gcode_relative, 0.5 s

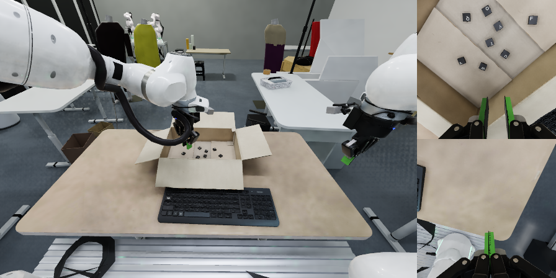R 314 -474 214, 0 0 -100, 34 -94 0, 0. L 467 63 143, 3 0 -100, -69 -72 -2, 25. Camera -53 -23 574, 79 -1 -61, 0 -100 2

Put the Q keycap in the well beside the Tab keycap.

T1 G91 G1 X0.0 Y0.0 Z0.0 A0.0 B0.0 C0.0 S0.4
T2 G91 G1 X27.8 Y-9.1 Z-13.1 A0.5 B0.5 C-20.0 S25.0
